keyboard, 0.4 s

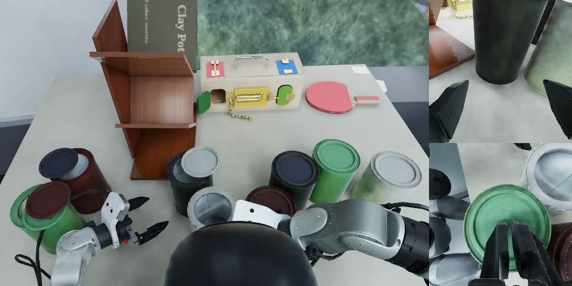R 33 519 200, -63 76 15, 23 1 97, 6. L -153 600 318, 77 26 59, 63 -11 -77, 81. Camera 674, -2 76 65, 100 3 0

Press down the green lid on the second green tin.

R> d4 f6 x1
